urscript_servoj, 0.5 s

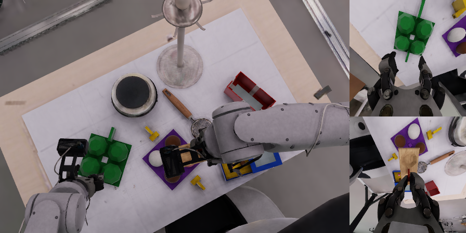R joints -51 -51 24 -119 -47 -9 84, 260 -71 173, 4 20 -98, 98 -22 0, 5. L joints 76 -47 -52 -105 50 9 -62, 339 220 104, 26 -15 -95, -48 -88 1, 56. Camera 230 20 1024, 16 -8 -98, -46 -89 0
servoj([-0.8987, -0.8884, 0.4209, -2.0729, -0.8286, -0.1486, 1.4611]) # right
rq_move(245) # right
servoj([1.3288, -0.8154, -0.9002, -1.8298, 0.8797, 0.1530, -1.0805]) # left
rq_move(137) # left

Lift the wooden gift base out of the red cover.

servoj([-0.7494, -1.0647, 0.2289, -1.9883, -0.7948, -0.2525, 1.4716]) # right
rq_move(255) # right
rq_move(135) # left
